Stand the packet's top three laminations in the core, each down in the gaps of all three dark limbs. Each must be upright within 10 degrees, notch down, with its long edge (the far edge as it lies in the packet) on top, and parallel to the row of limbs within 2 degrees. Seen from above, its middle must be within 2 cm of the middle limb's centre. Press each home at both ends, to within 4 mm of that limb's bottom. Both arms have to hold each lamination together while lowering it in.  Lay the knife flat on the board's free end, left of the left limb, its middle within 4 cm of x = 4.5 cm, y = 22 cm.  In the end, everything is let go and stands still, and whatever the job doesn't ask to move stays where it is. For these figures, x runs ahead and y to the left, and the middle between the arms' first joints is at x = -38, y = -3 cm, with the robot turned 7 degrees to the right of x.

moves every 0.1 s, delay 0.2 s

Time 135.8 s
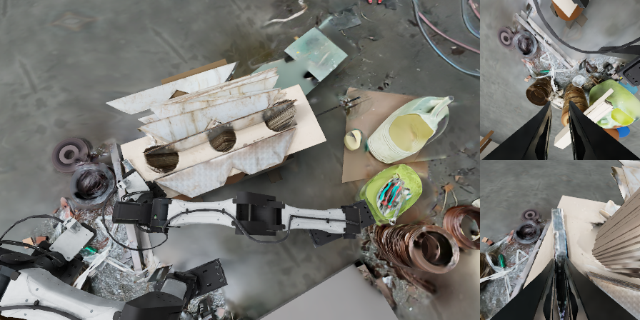C575 R420721288455566561579498561016 L398679234487599507586515452027

R502507502
R502507502
R502506501
R502506501
R502506501
R502505501
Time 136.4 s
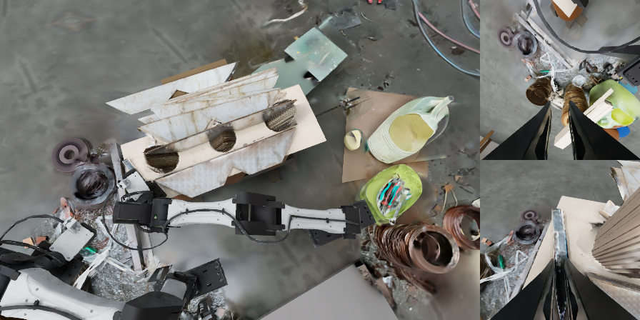C575 R420721289455565561579498561016 L398679234487599507586515452027

R502504501
R501503500
R501502500
R501502500
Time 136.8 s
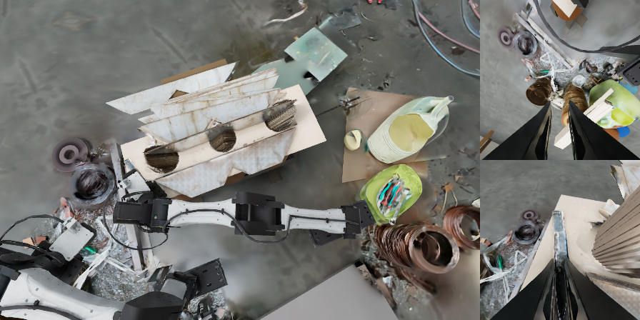C575 R420722289456565562580497560016 L398679234487599507586515452027

R501502500
R501502500
R501502500
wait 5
R500501500
R500499500
R500499500499500500523
R500499500499500500523
R499499499499500501518
R497499494
R497500494498498500500
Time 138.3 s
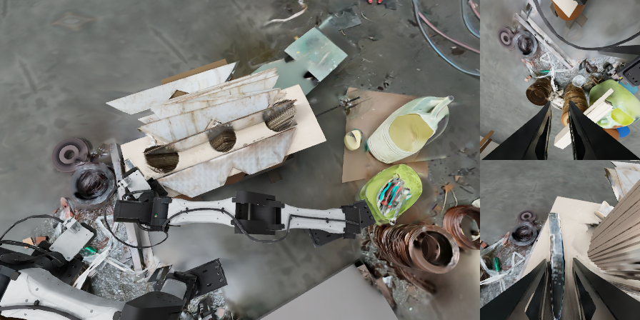C575 R421722291457565563581496559038 L398679234487599507586515452027

R498500494
R495495493
R494492493
R493488493
R492484493499498502500
R492477493499498503500
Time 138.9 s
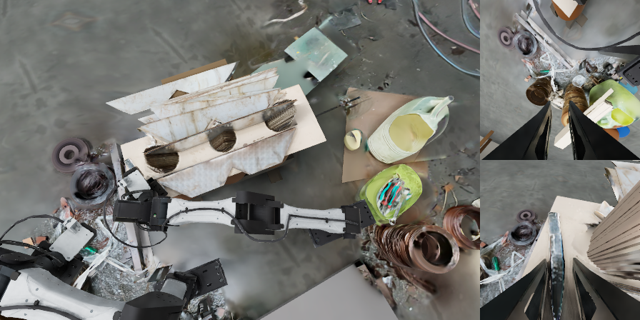C575 R421722291459566563581494559038 L398679234487599507586515452027

R492470493499498504500
R493457492499498505500
R494444491500499506500
R499429486501499508500
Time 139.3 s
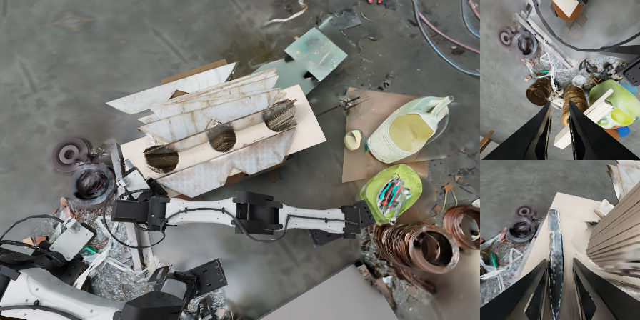C575 R422722290461569561580492560038 L398679234487599507586515452027

R502415482503501511500
R501418486503501513500
R494419490504502516500
R490427495504502516500
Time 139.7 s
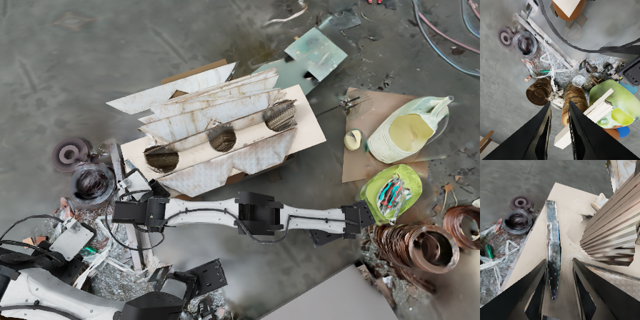C575 R426719286466574558578488562038 L398679234487599507586515452027

R501423488504502515500
R501425488504502514500
R497424489505502515500
R492426493505502516500
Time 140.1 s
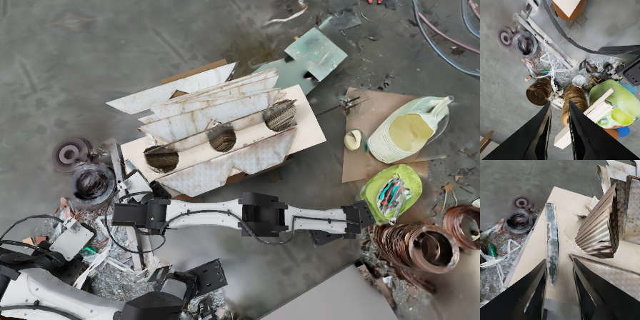C575 R429716285466574558578488561038 L398679234487599507586515452027

R504421488505502514500
R504424489505502514500
R500424490505502515500
R494429493505502516500
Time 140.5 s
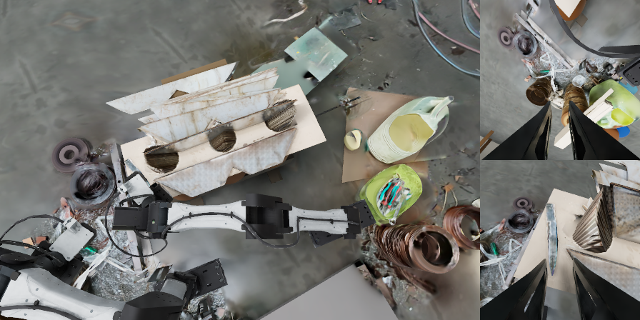C575 R431712283466574558578488561038 L398679234487599507586515452027

R508427488504502514500
R508431489504502513500
R501428490504501515500
R508421485505501516500
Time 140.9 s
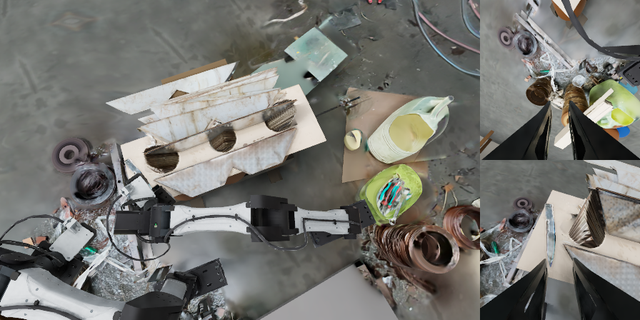C575 R433709281466574558578488561038 L398679234487599507586515452027

R509428488505502514500
R506429488504502515500
R502433490504502516500
R504438493504502514500
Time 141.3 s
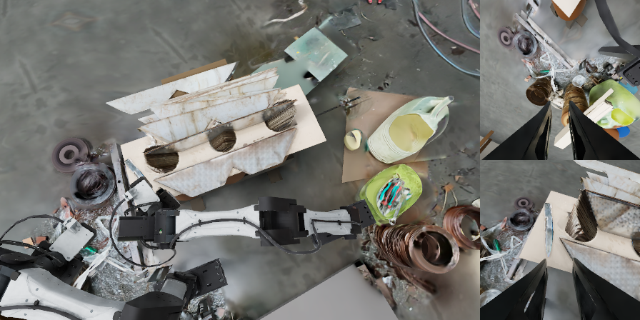C575 R436703277464573558578489562038 L398679234487599507586515452027

R503439493504502514500
R502437492504502515500
R502436492504502515500
R500437494504502515500
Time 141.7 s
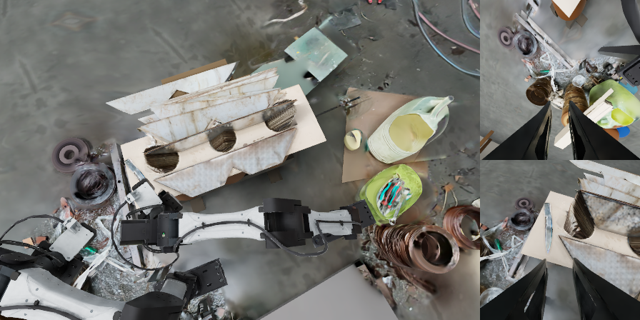C575 R439703276465573558578489561038 L398679234487599507586515452027

R498439495504502515500
R498442497504502514500
R498443497504501513500
R498443496504501514500
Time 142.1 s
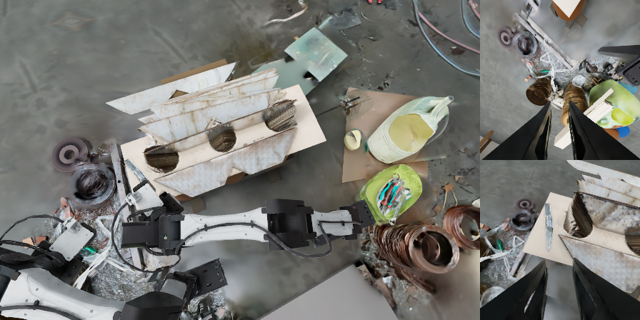C575 R440701275464573559578490561038 L398679234487599507586515452027

R498443497504501514500
R497446497504501513500
R497457499503501510500
R498472501501501507500
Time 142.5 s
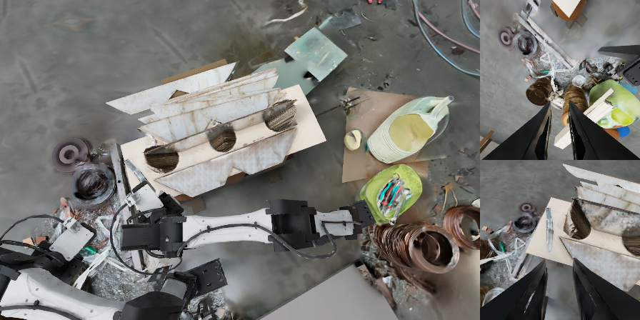C575 R439694274460569560579492561038 L398679234487599507586515452027

R497485501500501504500
R497492500
R497494500
R498496500
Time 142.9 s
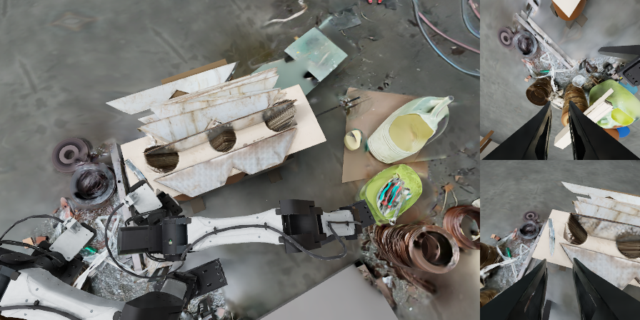C575 R439688274458566562580495560038 L398679234487599507586515452027

R499497500
R499498500
hold
hold
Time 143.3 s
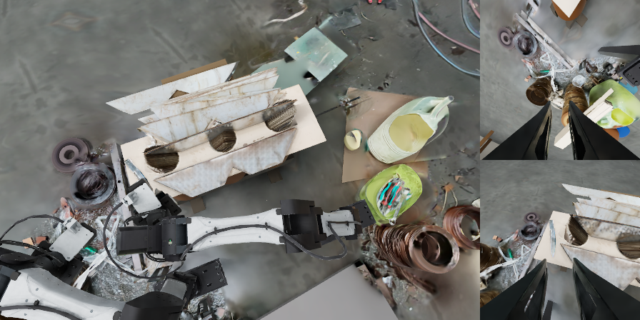C575 R439687274457566562580496560038 L398679234487599507586515452027

hold
hold
hold
hold
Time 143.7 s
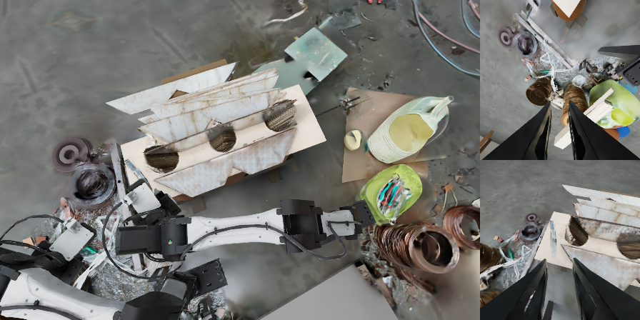C575 R439687274457565562580496560038 L398679234487599507586515452027

hold
hold
hold
hold
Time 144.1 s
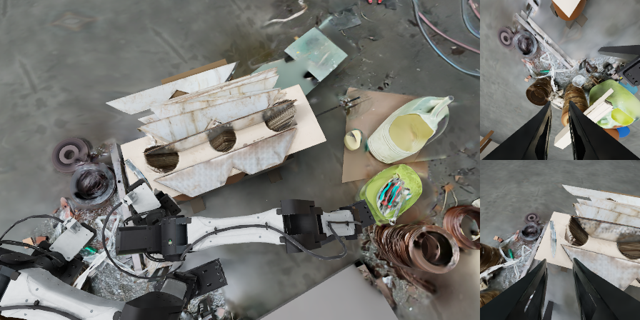C575 R439687274457565562580496560038 L398679234487599507586515452027

hold
hold
hold
hold
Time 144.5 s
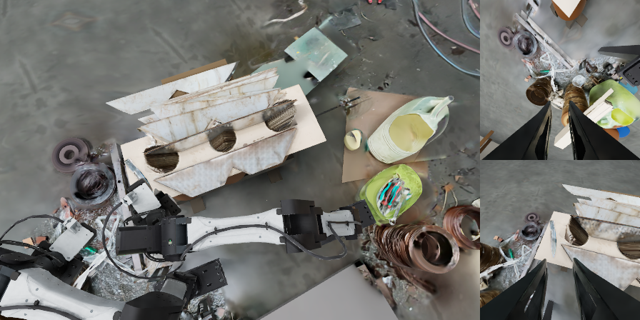C575 R439687274457566562580497560038 L398679234487599507586515452027

done
